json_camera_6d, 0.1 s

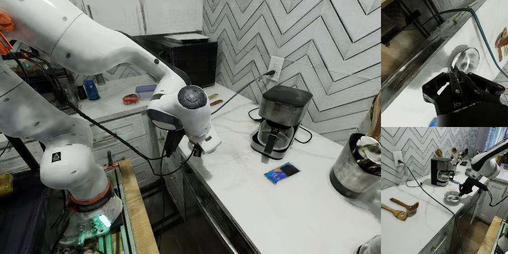R 44 85 697, 11 46 88, 19 -88 44, 10. Camera 516, -2 -82 -58
{"arm": {"position": [0.044, 0.085, 0.697], "rotation": [-0.976, -0.119, 0.184, 0.189, -0.880, 0.435], "gripper": 0.010}}

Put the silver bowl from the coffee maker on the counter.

{"arm": {"position": [0.060, 0.081, 0.699], "rotation": [-0.965, -0.136, 0.223, 0.217, -0.893, 0.395], "gripper": 0.000}}
